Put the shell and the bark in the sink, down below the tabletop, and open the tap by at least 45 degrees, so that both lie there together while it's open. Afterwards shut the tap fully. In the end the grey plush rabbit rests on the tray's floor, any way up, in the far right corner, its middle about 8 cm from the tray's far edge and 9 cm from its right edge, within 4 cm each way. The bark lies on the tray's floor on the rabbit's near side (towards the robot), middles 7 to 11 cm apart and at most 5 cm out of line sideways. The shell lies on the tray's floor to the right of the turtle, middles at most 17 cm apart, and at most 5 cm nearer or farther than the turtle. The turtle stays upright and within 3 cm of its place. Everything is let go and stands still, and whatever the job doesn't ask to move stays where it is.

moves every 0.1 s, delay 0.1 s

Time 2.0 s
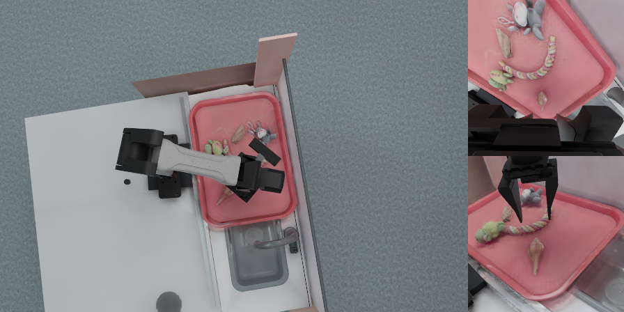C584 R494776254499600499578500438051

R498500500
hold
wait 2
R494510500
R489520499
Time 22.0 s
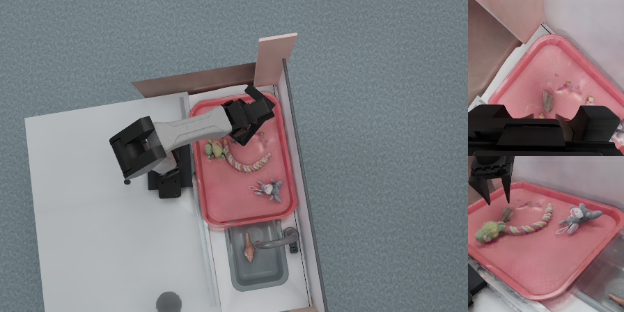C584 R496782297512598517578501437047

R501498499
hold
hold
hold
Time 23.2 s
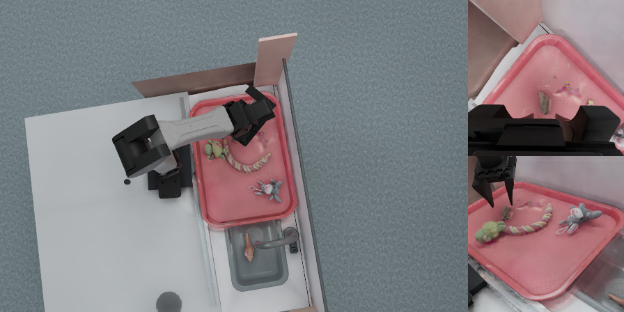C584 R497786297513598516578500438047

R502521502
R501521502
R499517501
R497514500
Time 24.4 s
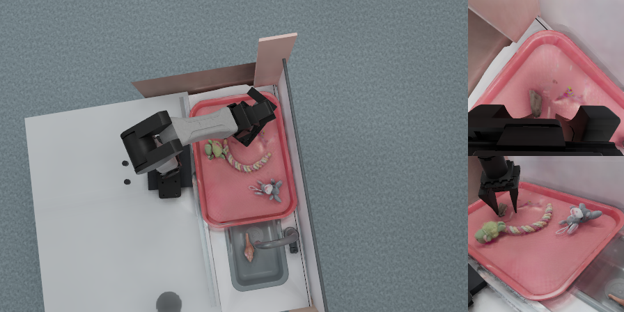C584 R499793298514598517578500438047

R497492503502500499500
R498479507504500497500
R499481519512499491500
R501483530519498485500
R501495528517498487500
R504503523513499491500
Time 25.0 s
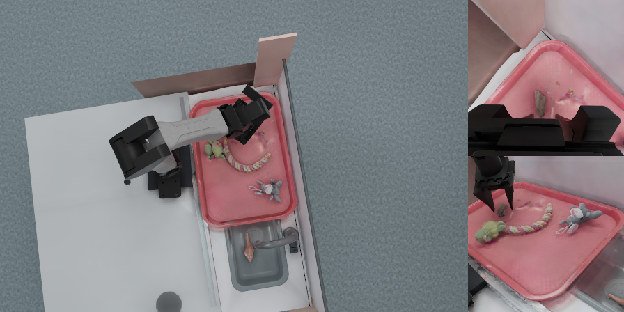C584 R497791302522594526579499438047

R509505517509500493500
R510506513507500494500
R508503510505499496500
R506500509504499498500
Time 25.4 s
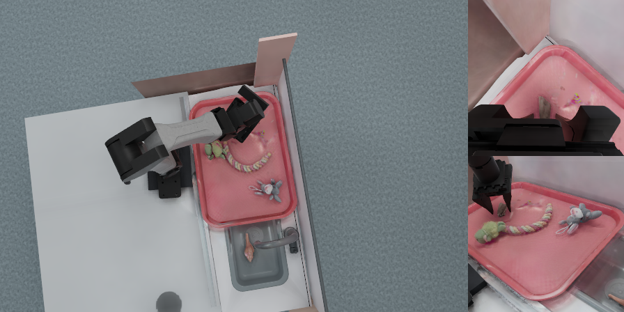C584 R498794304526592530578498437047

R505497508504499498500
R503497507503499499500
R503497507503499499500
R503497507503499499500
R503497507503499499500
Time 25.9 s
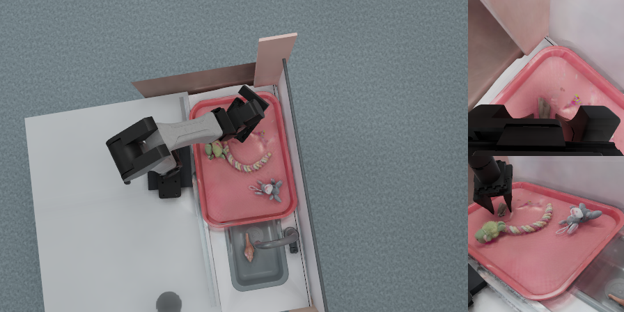C584 R498794305527591531578498437047

R503498506503499499500
R501498503
hold
R499499499
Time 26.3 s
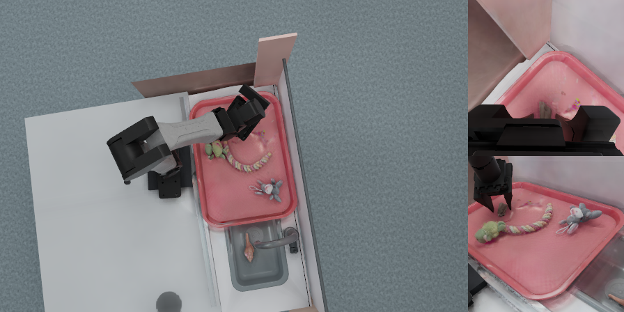C584 R499793307528590534579500438047

R499499498
R499499498
R499499498
R499499498
R499499498
R499499498
hold
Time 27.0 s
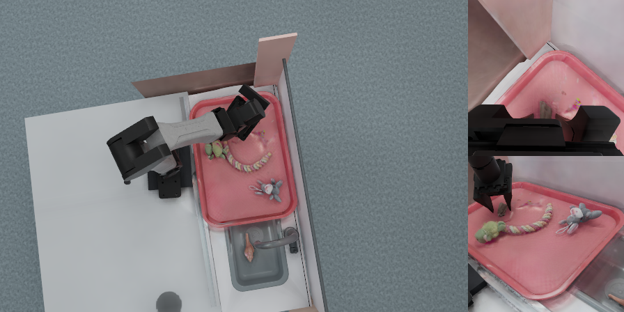C584 R499794307527590534579500438047

hold
hold
hold
hold
R502499500
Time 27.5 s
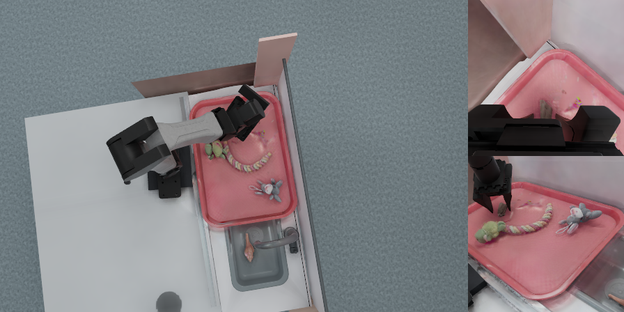C584 R499794306527590534578500438047

R502499501
R502499501
R502499501500500499460
R502499501500500499460
R502499501500500499466
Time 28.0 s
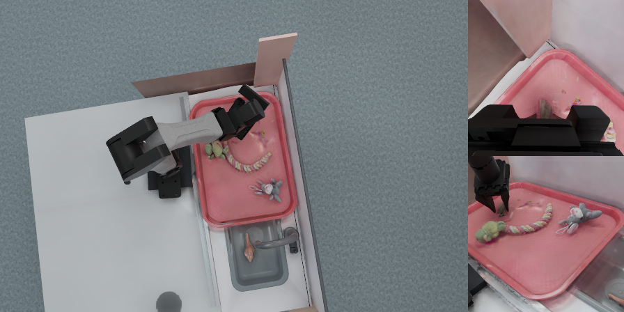C584 R499794306527590533578499438021

R501499501500500499480
R501499501500500499480
R501499501500500499480
R500489499
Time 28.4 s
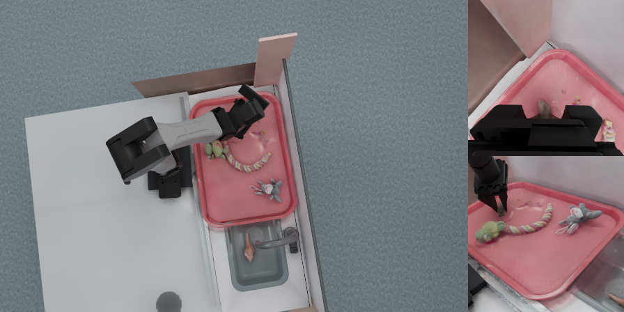C584 R499793306527590533578499438021

R499479498
R495465481501507504490
R490458463500514509490
R483471437500527517490
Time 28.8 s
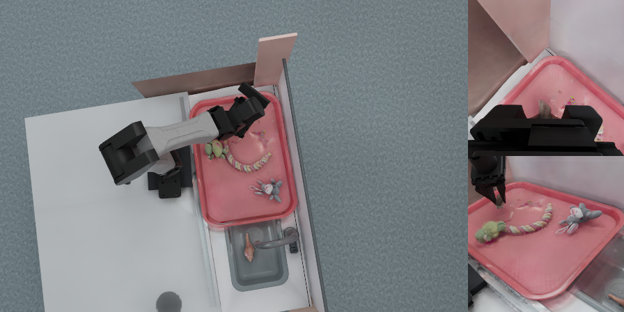C584 R500785305531589534576498436021

R474487421499536524490
R466502414500541528490
R463504416501542529490
R467501421503543525490
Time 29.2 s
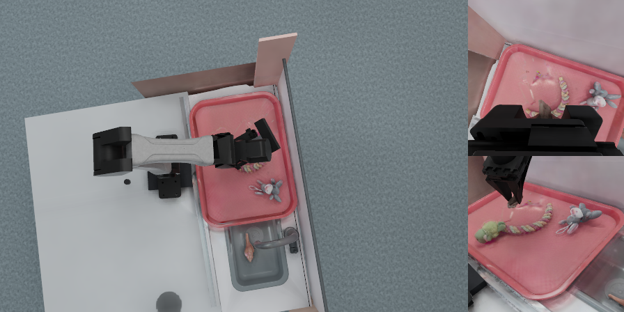C584 R498778274528594518536507407021

R472499423503543521490
R475499423501543518490
R477499422500544516490
R482501421499546514490
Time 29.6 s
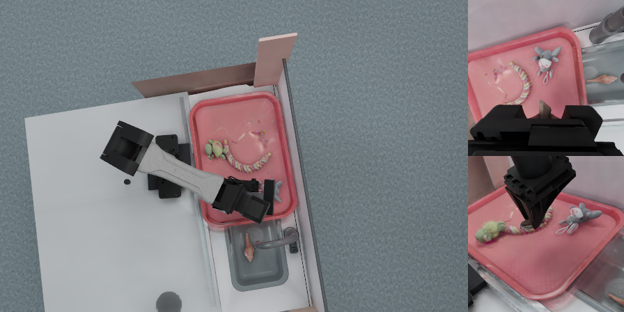C584 R493777250520598509491511401021

R486503419498548512490
R493509419497551509490
R498513420496554507490
R508518422494556504490
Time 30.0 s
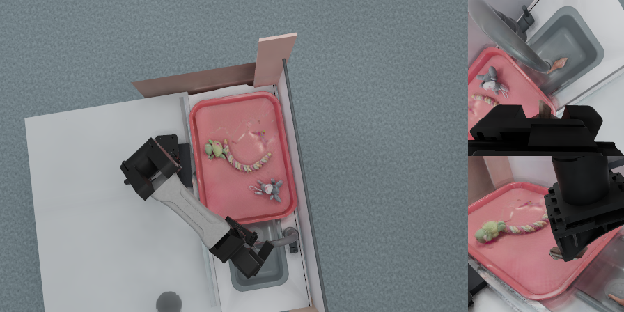C584 R490777222512599497442505419021

R516522421492557502490
R539525438492549499490
R557528455493542498490
R568534478495531498490
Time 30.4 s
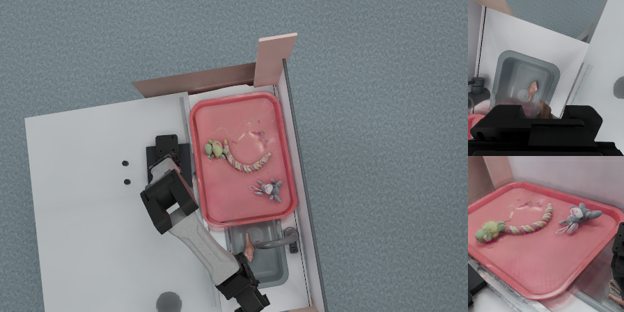C584 R496782199504599485409498458021

R574539493497523498490
R552550501499516499490
R528558500500512500490
R506554498501509501490
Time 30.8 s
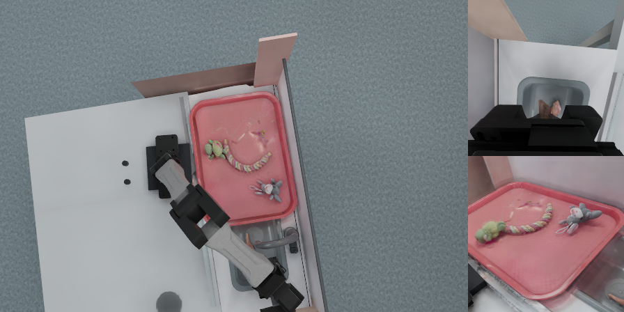C584 R518792196504598480403499476021

R495549495501506502490
R494541497501504502490
R494535497501503502490
R493528498501502502490
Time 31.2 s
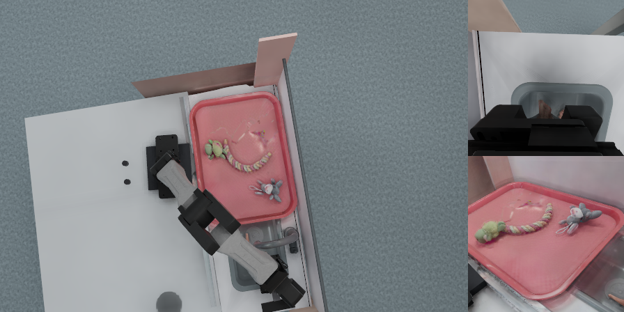C584 R520803196503598479402498480021

R492522499502502502490
R491519501502502502490
R490518502502502503490
R489518503503502503490
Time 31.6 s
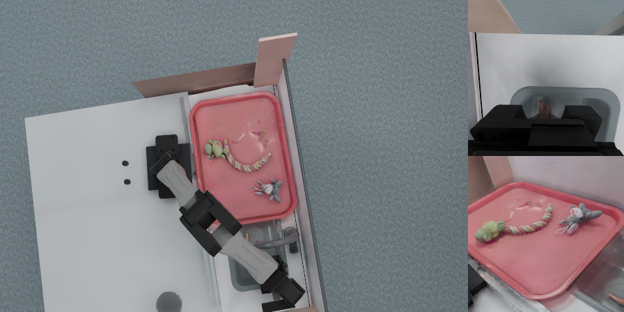C584 R521804195504597477402499481021

R489518503503501504490
R490516503503501503490
R493511502502501502490
R496504501
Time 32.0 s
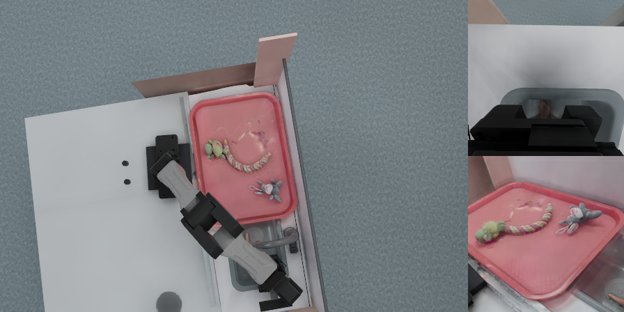C584 R518809196501598480402497482021

hold
hold
R500500500500500500514
R500499500500500500514
R500499500500500500513
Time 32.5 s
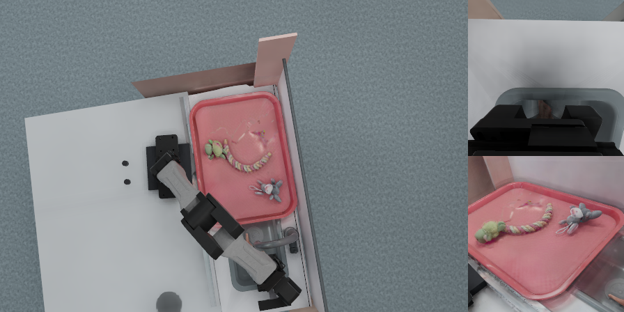C584 R518809196501598480402497482028

hold
R501489500
R501479500
R502456501501499499500
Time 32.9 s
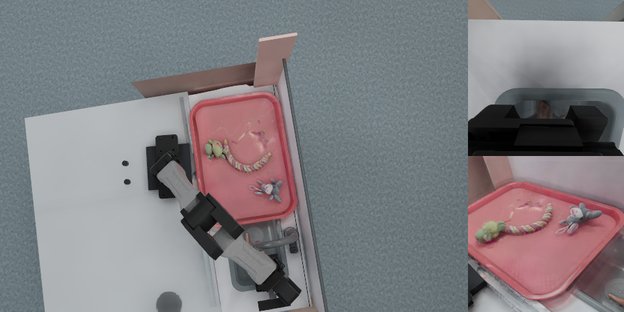C584 R518809196500598481402497482033

R506432501501499497500
R525413509507498486500
R542404519514497475500
R548416529520496469500
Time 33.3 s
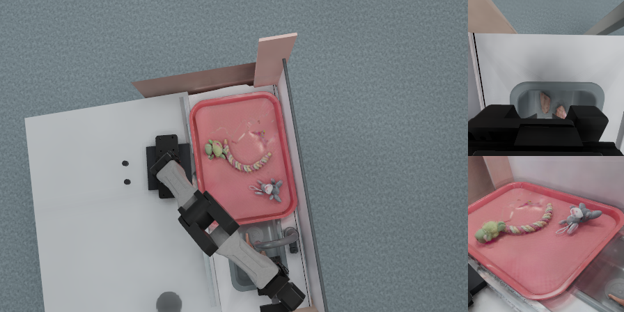C584 R521796196503599484402500482033

R546435537524495468500
R532462535523496474500
R523479528520496478500
R515484517513497484500
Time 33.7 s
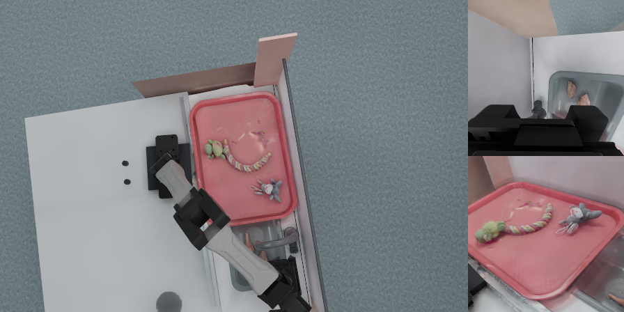C584 R534781202531595502406530482033

R510487511508498489500
R508486506504499493500
R508488504501499495500
R506489503501499496500
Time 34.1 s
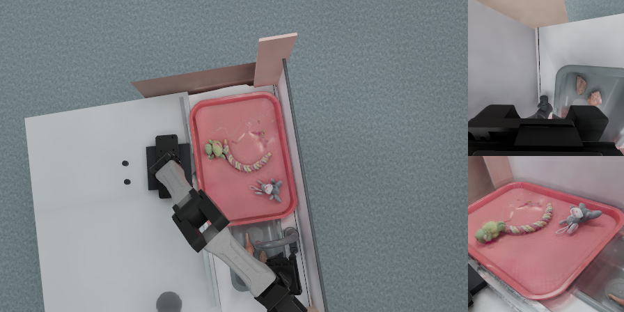C584 R535780205538592510409539485033

R506489503500499496500
R505490502500499497500
R504491501
R503491500
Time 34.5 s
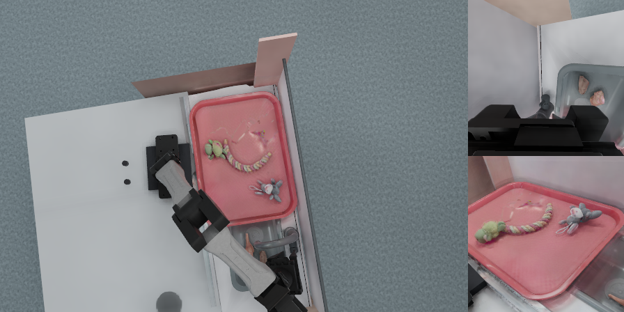C584 R536780206540591512410541485033

R502492499
R502492499
R501493499
R500495500
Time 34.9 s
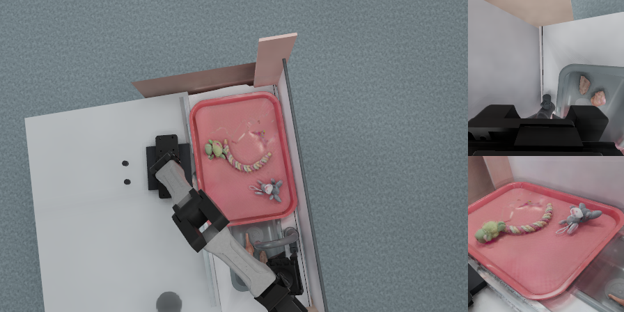C584 R537779206541591512410542485033

R499496500
hold
hold
R499502501
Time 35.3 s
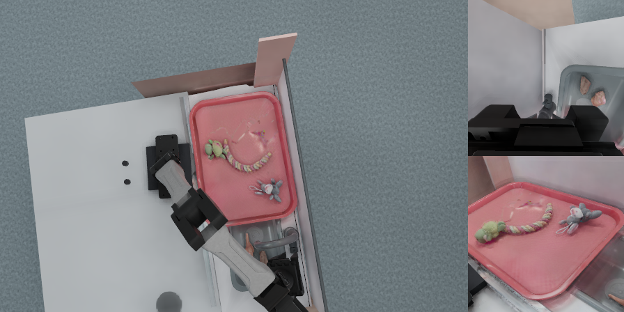C584 R537777205542590511411543485033

R499502500
R499502500
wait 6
R505508503
R510515506
R513521506
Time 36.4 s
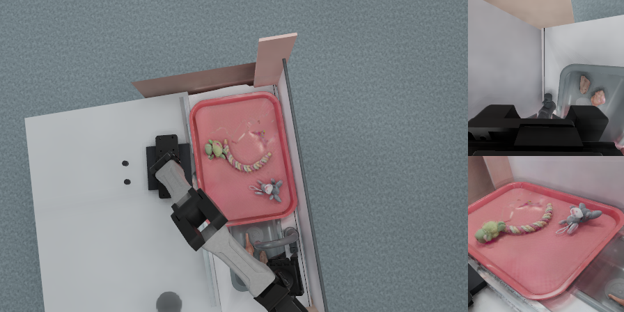C584 R537777205542590511411543485033

R514528507
R511532506
R508534503
R504533502502501503500
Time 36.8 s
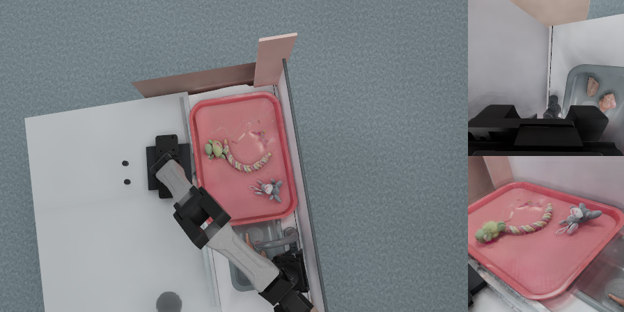C584 R541779207543590510412544484033

R502530502502501503500
R501525503502500503500
R501522503502500503500
R500522504502500503500
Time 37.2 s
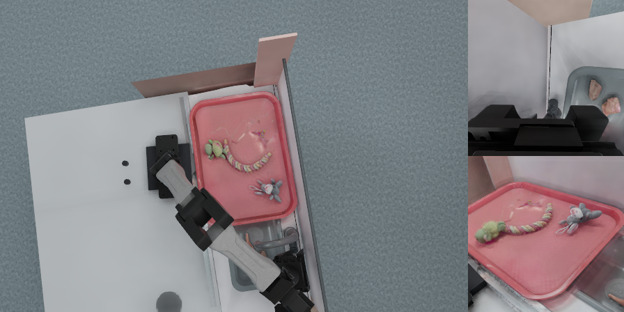C584 R542781206544590509412545484033

R499521504502500503500
R499521504502500503500
R499521504502500503500
R498519504502500503500
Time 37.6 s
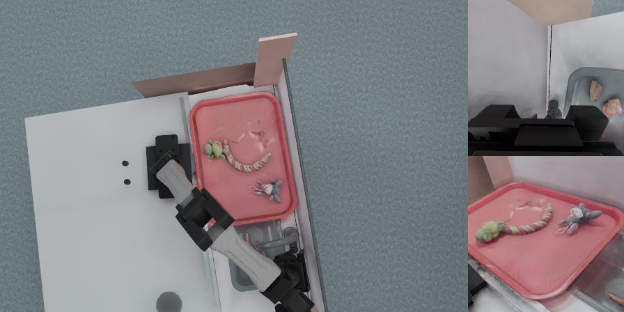C584 R542783207543590509412544485033

R498513503
R499505501
R501499498
R502497498
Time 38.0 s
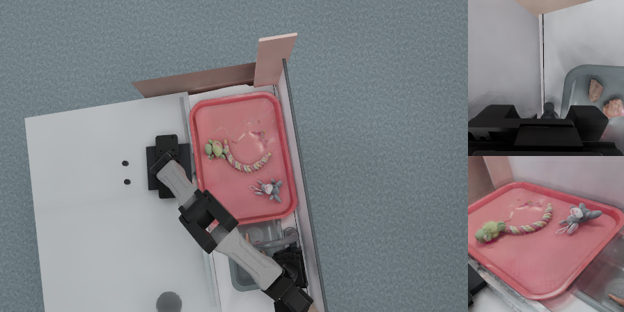C584 R542787208541591511411542485033

R501498499
R500498500
R500498500
R500498500
R500498500
R500498500
R500498500
R500498500
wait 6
R498499500500500500467
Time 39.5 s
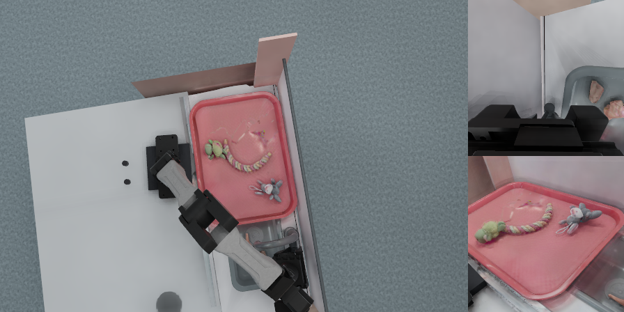C584 R542787208541590511411542485033

R496500499500500500467
R497500499500499497480
R499501499500499495493
R499501500501498488494
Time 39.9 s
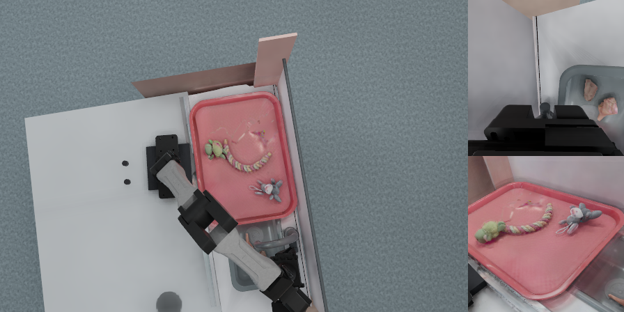C584 R540788207539591510410540487007

R497501499502498483494
R497502500504498475494
R497503501505498470494
R497504501505498468494
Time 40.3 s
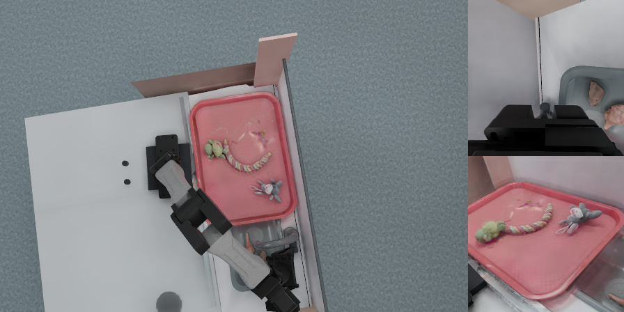C584 R539788207555583512418556488007

R497504501505498470494
R497504501504498476494
R498504501503498482494
R498504501502498489494
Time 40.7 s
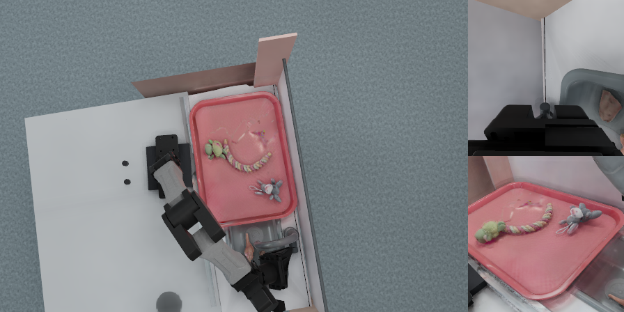C584 R539789207576563515437577490007

R499503502502498493494
R499503502502499496494
R499503502502499497494
R499503501502499497494
